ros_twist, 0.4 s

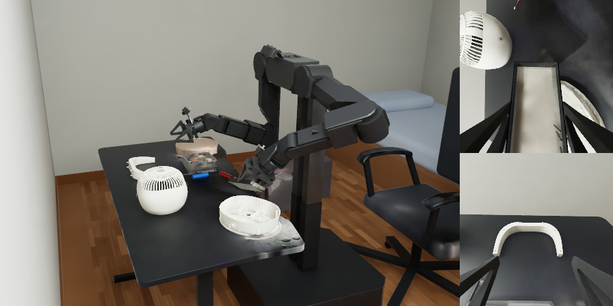R 438 -240 141, 94 -3 -34, -2 -100 3, 99. L 312 304 120, 54 -42 -73, -81 -2 -58, 65. Camera 908 1746 802, -32 -88 -34, -94 35 0

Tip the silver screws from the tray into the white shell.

right_twist: {linear: {x: 0.000, y: 0.000, z: 0.000}, angular: {x: 0.00, y: 0.00, z: 0.00}}
right_gripper: {position: 0.099}
left_twist: {linear: {x: -0.020, y: 0.135, z: 0.050}, angular: {x: 0.43, y: -0.38, z: -0.43}}
left_gripper: {position: 0.054}
